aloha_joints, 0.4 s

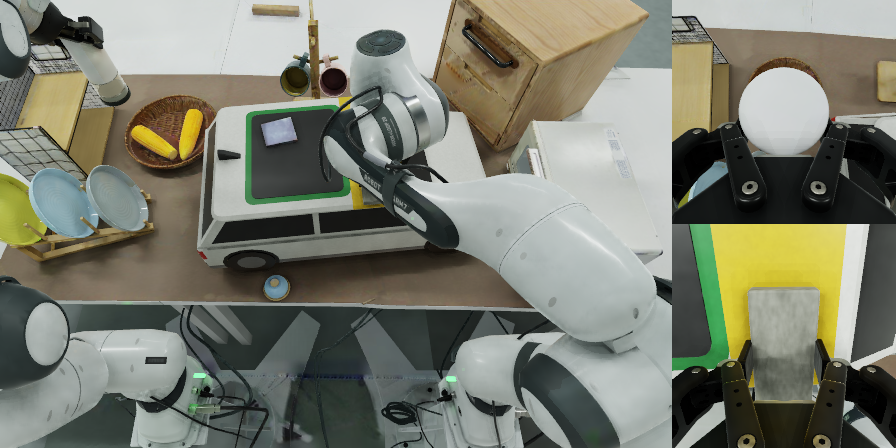R joints 2 -21 29 -122 9 102 23, 367 -106 259, 2 -4 -100, 9 -99 4, 52. L joints 0 -22 8 -111 -4 123 8, 557 472 450, 57 3 -82, 5 -100 0, 62. Camera -130 -46 979, 48 2 -88, 1 -100 -2
[0.005, -0.380, 0.132, -1.930, -0.061, 2.152, 0.140, 0.70, 0.032, -0.361, 0.504, -2.122, 0.152, 1.788, 0.395, 0.59]

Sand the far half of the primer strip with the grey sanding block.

[0.005, -0.380, 0.132, -1.930, -0.061, 2.152, 0.140, 0.25, 0.008, -0.180, 0.507, -1.904, 0.065, 1.735, 0.417, 0.13]
